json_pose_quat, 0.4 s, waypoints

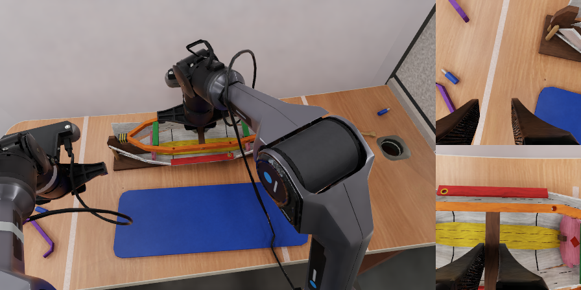R 390 -6 103, 26 -1 -96, -1 -100 0, 14. L 262 258 120, 32 12 -94, 24 -97 -4, 32. Camera -31 6 646, 56 -7 -83, -12 -99 0
{"right": {"position": [0.390, -0.006, 0.103], "rotation": [0.003, 0.991, -0.004, 0.132], "gripper": 0.014}, "left": {"position": [0.262, 0.258, 0.120], "rotation": [0.042, -0.978, -0.114, -0.168], "gripper": 0.032}}

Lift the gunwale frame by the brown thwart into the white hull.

{"right": {"position": [0.396, -0.005, 0.100], "rotation": [-0.002, 0.990, -0.002, 0.144], "gripper": 0.000}}
